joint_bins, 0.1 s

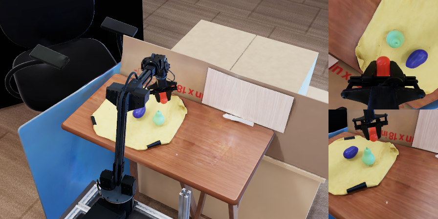R joints 13 14 -2 -4 71 -28, 365 65 82, 8 -4 -100, -65 76 -8, 24. Camera -566 -474 987, 65 37 -67, 50 -87 0

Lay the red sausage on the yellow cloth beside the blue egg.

136 127 129 129 130 150 83
